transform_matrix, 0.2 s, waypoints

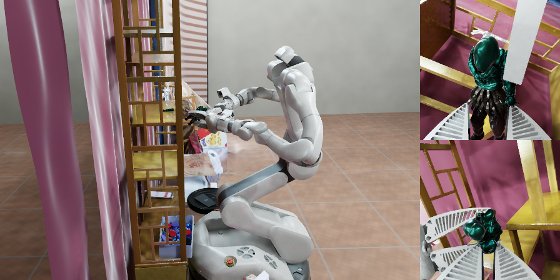R 384 -116 628, 80 58 -17, 53 -80 -28, 15. L 444 -77 634, 72 -70 -2, -28 -26 -92, 51. Camera 539 1724 1172, -10 -93 -34, -99 10 0
right matrix: 0.300 0.526 0.796 0.384 -0.135 -0.803 0.581 -0.116 0.944 -0.282 -0.170 0.628; gripper: 0.015
left matrix: -0.641 -0.278 0.715 0.444 -0.665 -0.263 -0.699 -0.077 0.383 -0.924 -0.017 0.634; gripper: 0.051

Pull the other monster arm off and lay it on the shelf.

right matrix: 0.299 0.525 0.797 0.386 -0.135 -0.803 0.580 -0.116 0.945 -0.281 -0.169 0.630; gripper: 0.000
left matrix: -0.640 -0.278 0.716 0.444 -0.666 -0.263 -0.698 -0.077 0.383 -0.924 -0.017 0.634; gripper: 0.010
